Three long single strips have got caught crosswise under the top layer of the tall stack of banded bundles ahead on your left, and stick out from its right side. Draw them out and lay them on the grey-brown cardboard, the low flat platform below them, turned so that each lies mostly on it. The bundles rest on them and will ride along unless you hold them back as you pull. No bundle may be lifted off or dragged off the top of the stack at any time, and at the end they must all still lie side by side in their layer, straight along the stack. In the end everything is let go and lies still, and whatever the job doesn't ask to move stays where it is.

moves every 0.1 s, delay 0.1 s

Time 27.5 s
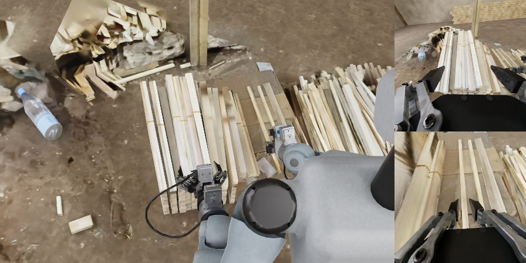C557 R568851468487575565598498521026e658766383 L499791414481541589598504519101e500729262

R507448482
R509448481
R515451480
R516451480e527496487
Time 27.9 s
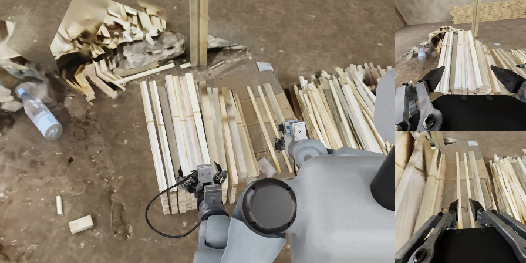C557 R574831460487575565598498521026e668764381 L499791414481541589598504519101e500729262

R508470487e515500490
R500489495
hold
hold
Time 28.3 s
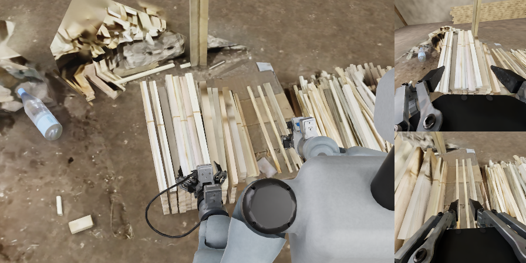C557 R576824457486574566598499522026e673764378 L499791414481541589598504519101e500729262

hold
hold
hold
hold
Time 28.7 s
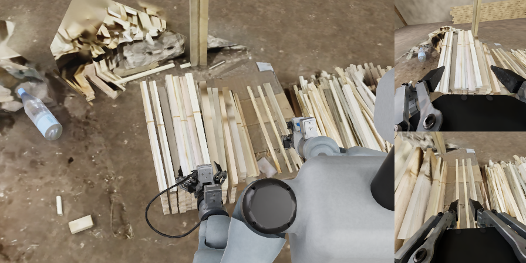C557 R576824457486574566598499522026e673764378 L499791414481541589598504519101e500729262

hold
hold
hold
hold
